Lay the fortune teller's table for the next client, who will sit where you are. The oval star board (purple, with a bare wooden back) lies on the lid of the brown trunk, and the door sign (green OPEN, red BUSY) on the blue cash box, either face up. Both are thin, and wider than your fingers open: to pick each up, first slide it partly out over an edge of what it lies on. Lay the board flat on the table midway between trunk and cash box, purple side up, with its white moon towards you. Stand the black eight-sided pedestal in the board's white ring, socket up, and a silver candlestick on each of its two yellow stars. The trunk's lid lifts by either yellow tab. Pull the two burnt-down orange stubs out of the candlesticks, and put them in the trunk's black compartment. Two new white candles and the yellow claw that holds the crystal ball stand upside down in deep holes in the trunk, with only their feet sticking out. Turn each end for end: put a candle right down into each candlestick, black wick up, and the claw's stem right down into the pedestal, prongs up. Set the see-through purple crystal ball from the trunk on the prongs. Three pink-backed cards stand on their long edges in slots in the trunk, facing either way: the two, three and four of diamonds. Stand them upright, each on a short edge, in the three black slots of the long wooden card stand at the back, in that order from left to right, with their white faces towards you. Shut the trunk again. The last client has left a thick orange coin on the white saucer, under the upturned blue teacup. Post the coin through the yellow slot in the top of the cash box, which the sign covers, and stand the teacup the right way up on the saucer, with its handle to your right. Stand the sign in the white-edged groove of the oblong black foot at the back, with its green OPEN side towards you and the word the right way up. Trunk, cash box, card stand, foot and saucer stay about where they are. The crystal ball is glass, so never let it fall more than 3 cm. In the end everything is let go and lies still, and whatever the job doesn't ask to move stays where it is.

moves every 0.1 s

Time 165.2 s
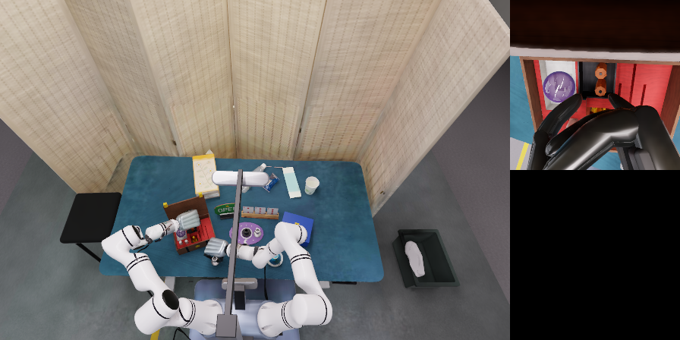C556 R453837348481584450407501537023e535739342 L419824389491600500592509537027e391724331

R516484526498501505490 L497500488495486494500
R517489526500501504490 L498500490496489495500
R516493527501502503490 L498500490495490495500
R517495529500503502490 L498500490495490495500
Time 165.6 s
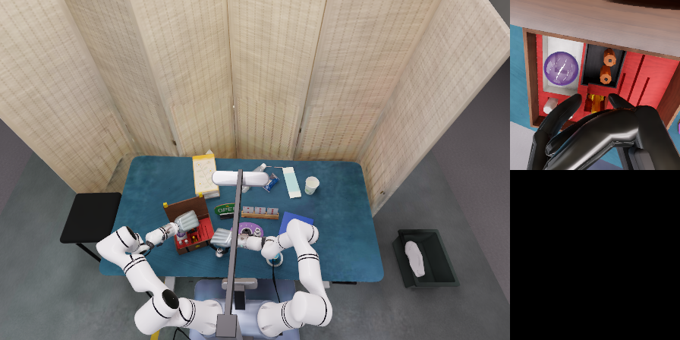C556 R459833358475582448408497540023e545738342 L419824385498600493586505550027e388722329

R520495534501504501490 L498501490495490494500
R512497520 L498500494497494496500
R512500519501502499490 L497500494497494496500
R516502525500505499490 L498500492495492494500
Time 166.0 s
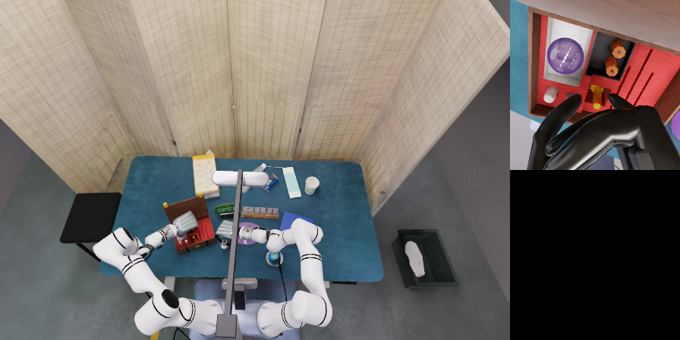C556 R465832368472582450411497545023e548738342 L418824382506599488581502559027e387721327

R521503534501506498490 L498501489494490493500
R513502519501504498490 L498500494497494496500
R513506518502504496490 L498500493496494495500
R514509522500507496490 L498500491494492493500
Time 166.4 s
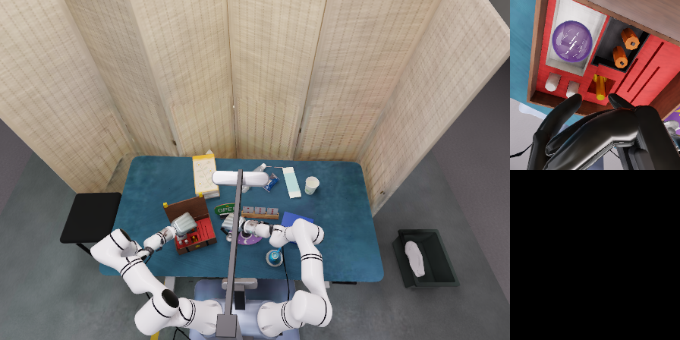C556 R471834378472584453414499551023e549738342 L418825378515597482575500566027e385721326

R515508526501507496490 L497500491494492494500
R511513517501505497490 L497500489493492492500
R508516511501503497490 L498500487491491490500
R505513505 L497500491494494494500
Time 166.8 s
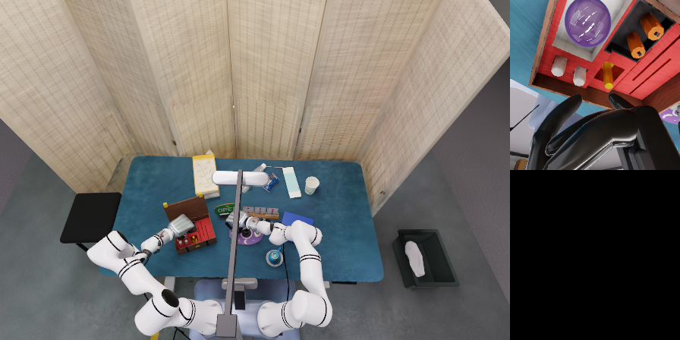C556 R475839385472586456418502557023e547741342 L418824374529592475567499574027e384720324

R501508502 L497501491494495493500
R500507500 L497502488491493490500
R500505499 L496502492494495495500
L498504496497498497500
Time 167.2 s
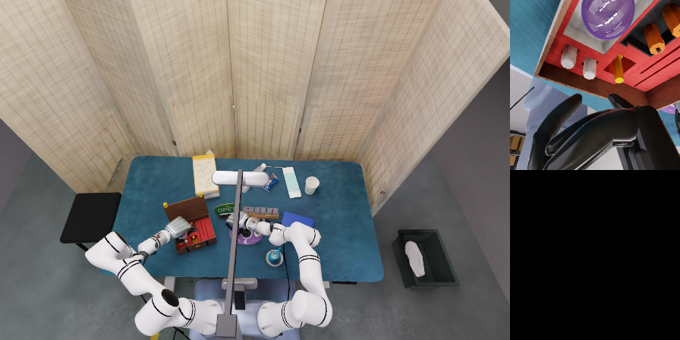C556 R475841385473586456418503557023e547743341 L417825371540586469561500579027e383721323

L499506496497498497500
L498508496497498497500
L499507496497498497500
L499507498
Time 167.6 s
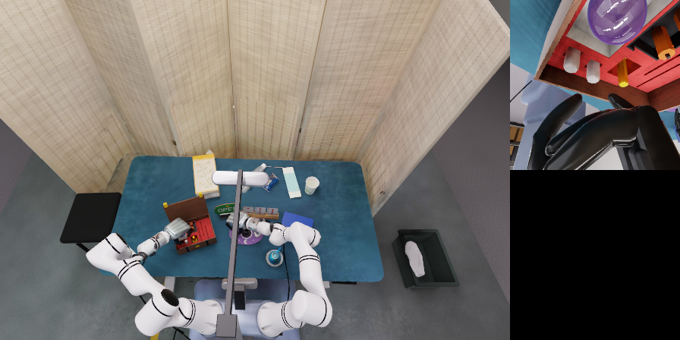C556 R475841385472586456418502557023e547743341 L417827370544584467559501580027e382723323

L499508499
L500508499
L500504499
hold
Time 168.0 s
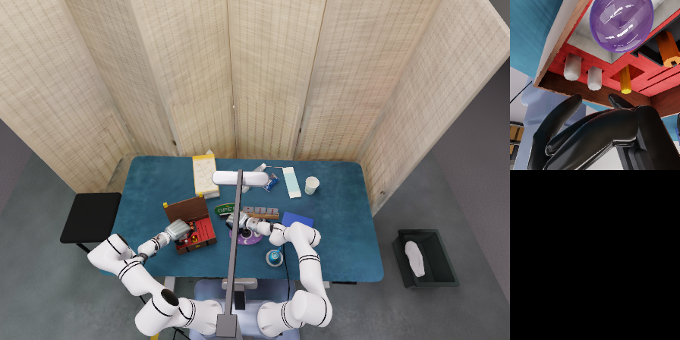C556 R475841385472586456418502557023e547743341 L417830369544583466560501580027e382725323

hold
hold
R500500500500501500532
R500500500500501500532
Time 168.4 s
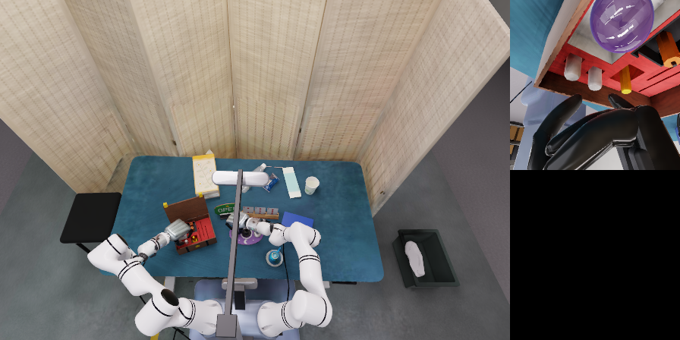C556 R476841385473586457418503557033e547743341 L417830369544583466559501580027e382725323

R500500500499501500518
R499498500500500501505
hold
hold
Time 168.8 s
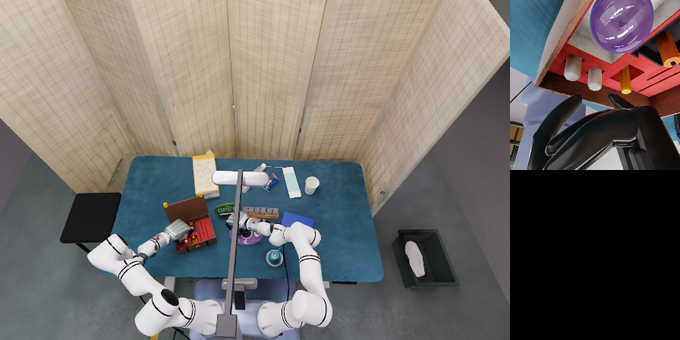C556 R476841385472586456418502557041e547743341 L417829369544583467559501580027e382725323

hold
R500496501 L500503500
R500493500 L500506500
R500486501 L500510499
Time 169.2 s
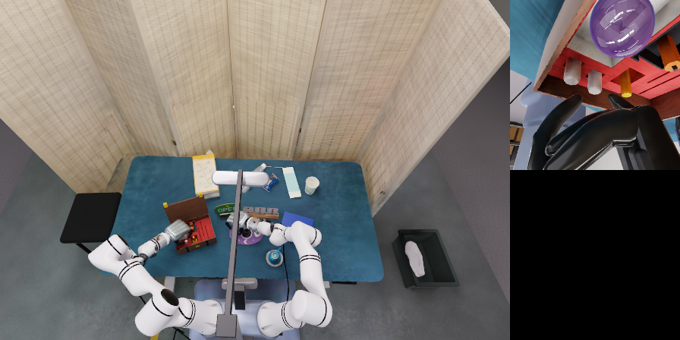C556 R476839385472585456418502557042e548742341 L417831369544583467559501580027e382727323

R499483500 L500511500
R499486501 L500509500
R500489500 L500505500
R500490500 L500503500
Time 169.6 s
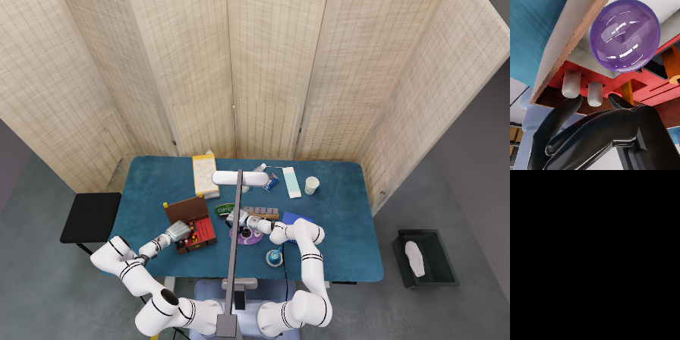C556 R476834384472585456418502557042e549737342 L417834369544583467559501580027e382730323

R499489501 L500503500
R499491501 L500503500
R500492500 L500502500
R500493500 L500501500500500500476
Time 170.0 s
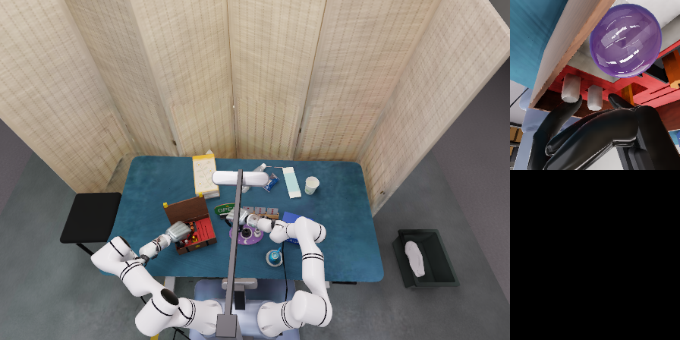C556 R476831385472585456418502557042e550734342 L416835369544583467559501580020e382731323

R500493500 L500500499500500500476
R499494500 L500500499500500500491
R499497500 L500500500500500500491
L500500500500500500491
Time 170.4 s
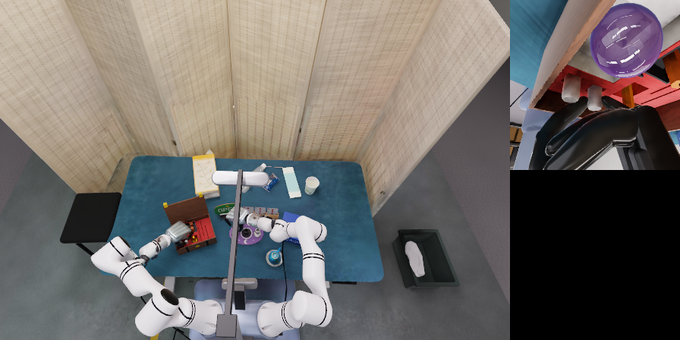C556 R476829385472585456418502557042e551733342 L417835369544583467559501580013e382730323

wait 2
R500497499499501502494 L500496500
R500494499499503505494 L500492500
R501489499500506511500 L500484500
R501486498499508515500 L500477500
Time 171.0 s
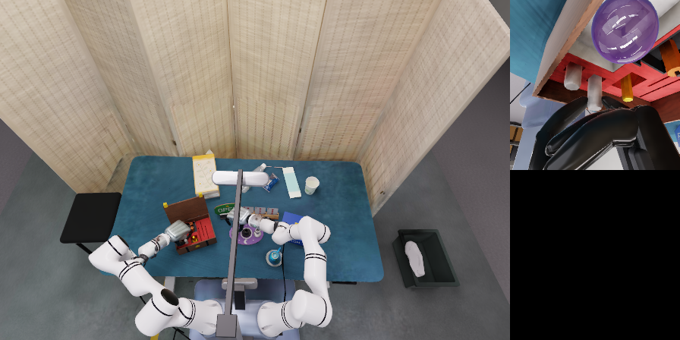C556 R475826384461582457421495561042e554734341 L416831369545583467559501581013e382726323

R502483497498509517500 L501469501
R502481498499509518500 L501465501
R501489499499505511500 L501477501
R501489498498505512500 L505479500503499496491
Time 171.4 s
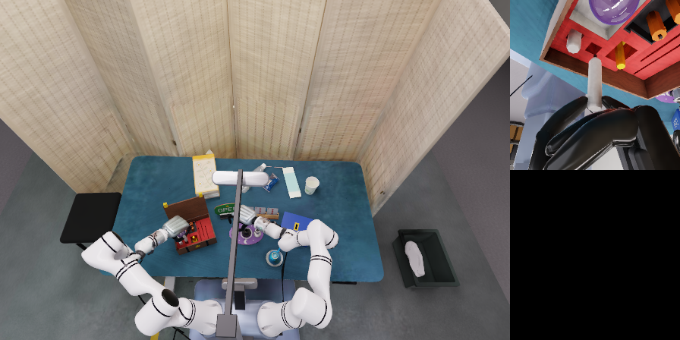C556 R476820383441571460430481569042e562739339 L417820369545583468559499581013e382716321

R500484496498506516500 L510474498505498492491
R502482496497507518500 L516472500508496488491
R501481495496507519500 L520477500509494485491
R501479496495506519500 L522481499508493483491
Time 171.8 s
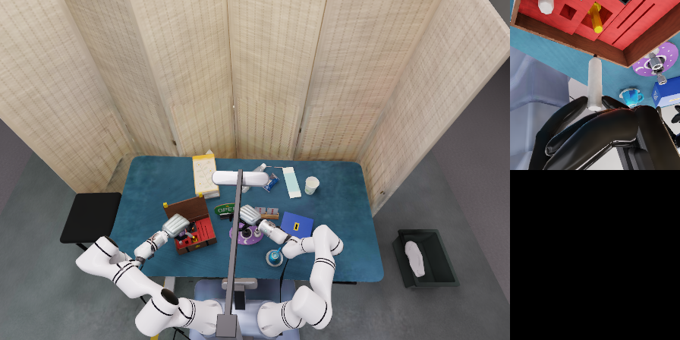C556 R476813381422551463444469577042e568746335 L424810369561577480552480583013e378718317

R501479495495506519500 L523482499507494482491
R501478496495505518496 L522482499507495481491
R501479495494504519500 L522483499506495481491
R501478496494504519500 L520484499504495481491
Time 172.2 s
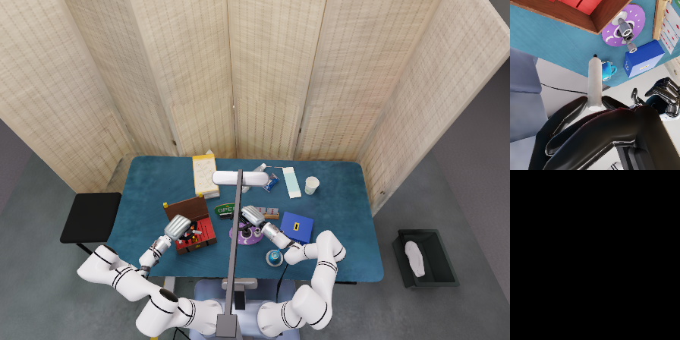C556 R476804379410525465458463583038e571751332 L433802369580560492538461584013e375729314

R502479496493503518500 L520483500504495480491
R502477496492502518500 L519484500504496481491
R502477496492502518500 L520485499503497480491
R502476495492502517500 L519485500502498480491
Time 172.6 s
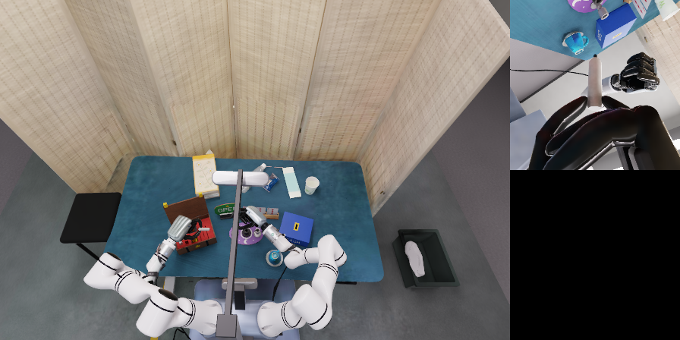C556 R477794378406497467470465589038e573756329 L440796369594535499521448583013e375740312

R501475494491501517500 L518485500502498480491
R498477494492500515500 L517486500502499480491
R494481494494500512500 L517486499501500480491
R492487495496500507500 L517487500500500481491
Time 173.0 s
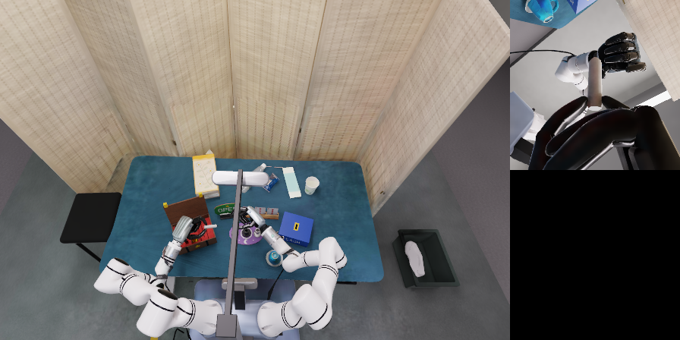C556 R475786375408476468476469592038e573757327 L447789369600507500504443582013e379751311

R492492497498500504500 L517487500500501481491
R496497499 L516488500500502481491
R498499499 L513490500501502484491
L510493500501502488491
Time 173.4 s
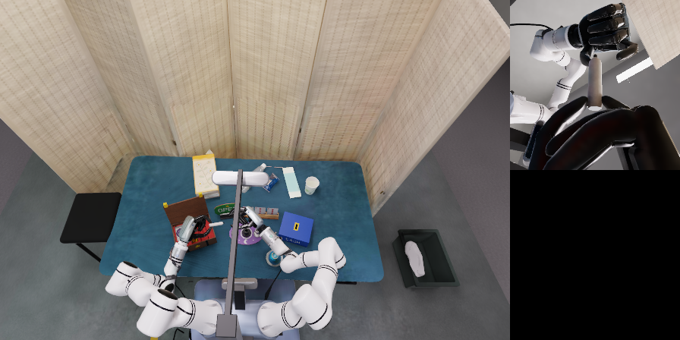C556 R474784375409473469477470593038e573758327 L453785370598483498492444582013e383760311

L508494500500502490491
L507494500500502492491
L507494500500501493491
L507495500500501493491
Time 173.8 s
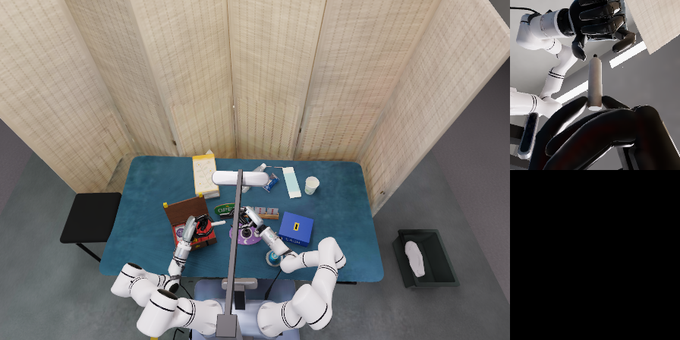C556 R474784375409473469477470593038e573758327 L455783370596471496487445583013e386763310

L506496500500502494491
L505496500500502495491
L506496500500501494491
L505497500500501496491
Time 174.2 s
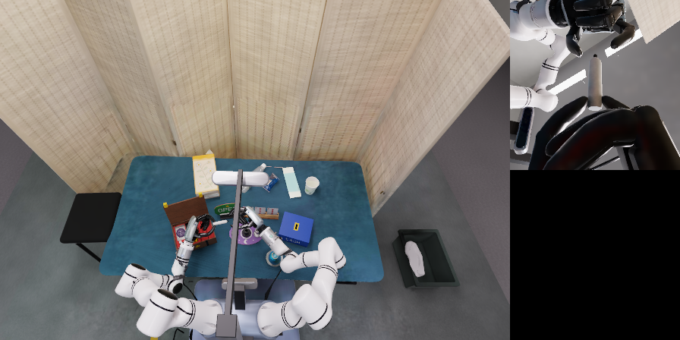C556 R474784375409473469477470593038e573758327 L457781369593464494484447583013e388766311

L503499500
hold
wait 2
R498500499
R496499498499501500500
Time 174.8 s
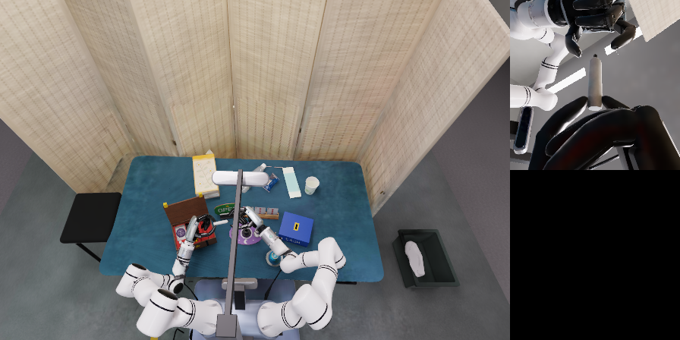C556 R473784374409473469477470593038e572758327 L457781369593463494484447583013e389766311

R492498496
R491498496
R493499497
R494499498
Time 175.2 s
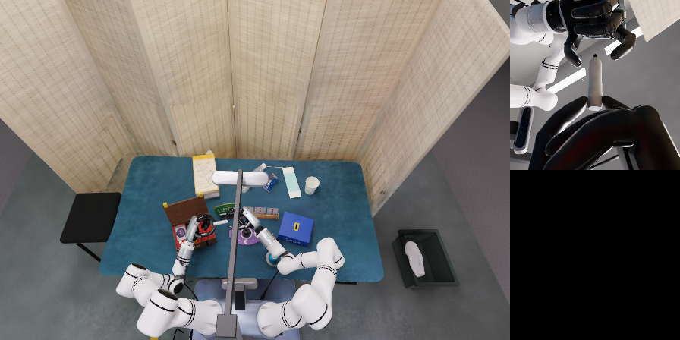C556 R470783373409473470478470593038e572759328 L457781370593463494484446583013e389766311

R493499498
R492498497
R494499498
R495499498
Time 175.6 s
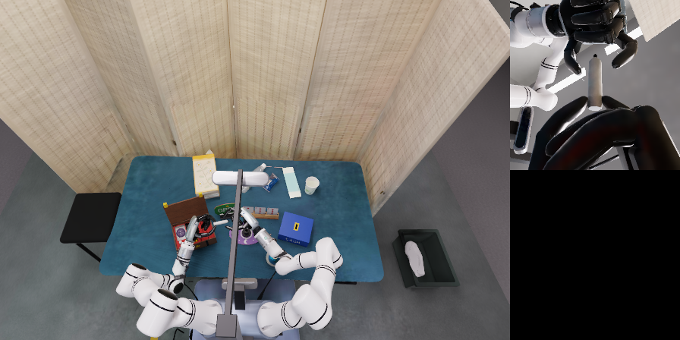C556 R468783372409473470478470593038e570760328 L457781370593463494484446583013e389766311

R495499498
R496499499499500501466
R498501500499500501466
R500501500500500500493
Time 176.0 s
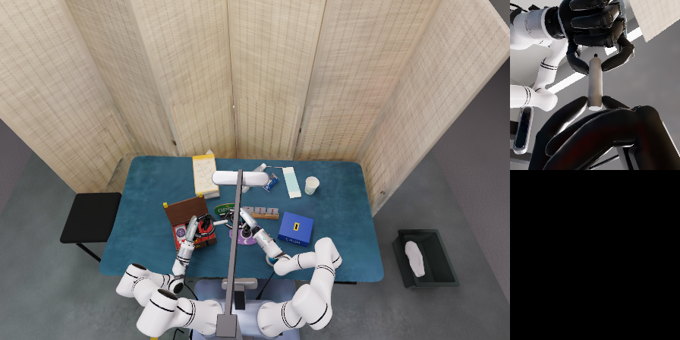C556 R467782372409472470479471593013e570760328 L457781370593463494484447583014e389766311

R500501500500500500493
R500501500500500500493
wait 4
L500500500500500500530
L500500500500500500530
L500500500500500500520
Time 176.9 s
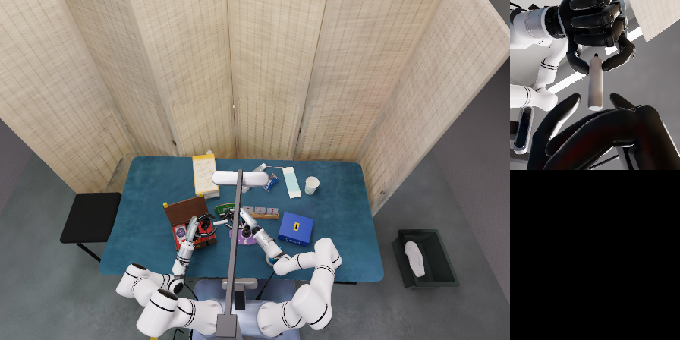C556 R467782372409472470479470593013e570760328 L457781370593463494484446583031e389766311

L499500500500500500506
hold
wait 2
L494500499500500500494
L488499498500500500494
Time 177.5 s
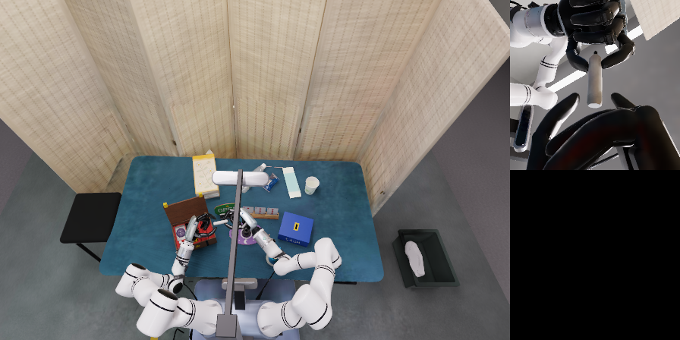C556 R467782372409472470479470593013e570760328 L456781369592463493484446583032e388765310

L480502497500498504500
L476505497500496508500
R501503501500500497493 L478509499500495513500
R502507502500501494493 L482513501500495516500
